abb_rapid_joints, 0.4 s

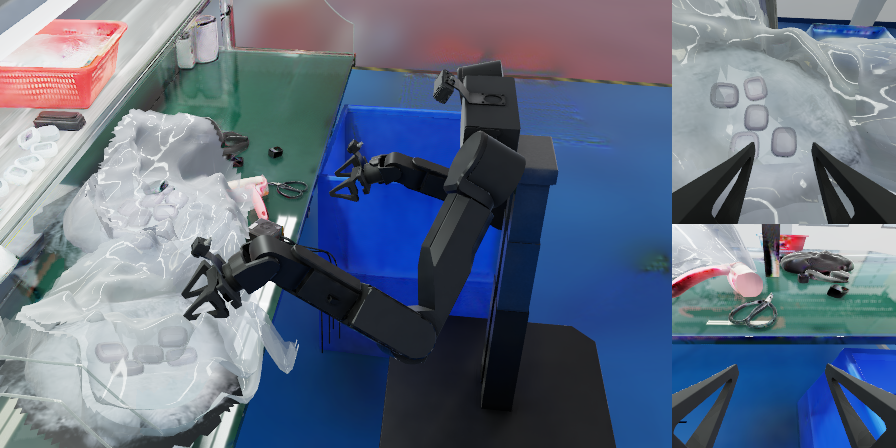R joints 15 5 -3 -123 -5 0 41, 368 -227 4, 92 0 -39, 1 -100 1, 99. L joints 30 -41 4 92 28 14 -65, 532 518 178, 81 32 -49, 35 -94 -4, 64. Camera 103 1563 1107, 12 -82 -56, -99 -15 0
T_ROB_R: MoveAbsJ [14.6,5.1,-2.5,-122.7,-4.8,-0.4,40.9], vmax, fine, tool0;
T_ROB_R: g_MoveTo 99.3;
T_ROB_L: MoveAbsJ [30.2,-40.9,3.5,91.6,27.7,13.7,-64.8], vmax, fine, tool0;
T_ROB_L: g_MoveTo 64.2;

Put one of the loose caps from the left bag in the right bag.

T_ROB_R: g_MoveTo 100.0;
T_ROB_L: MoveAbsJ [29.1,-40.3,4.1,90.2,27.8,13.9,-63.3], vmax, fine, tool0;
T_ROB_L: g_MoveTo 65.5;
